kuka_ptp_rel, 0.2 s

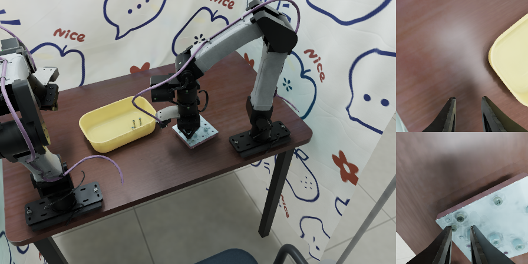R joints 71 85 50 -55 0 -1, 74 -90 67, 0 0 -100, 95 -30 0, 17. L joints 0 66 53 -56 11 25, 252 276 164, 37 -20 -91, -47 -88 0, 24. Camera -623 190 828, 64 -29 -71, -41 -91 0

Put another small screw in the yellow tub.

R: PTP_REL {A1 0.05, A2 0.48, A3 -0.77, A4 1.35, A5 0.00, A6 0.04}
R: GRIP(16.1)
L: GRIP(24.0)
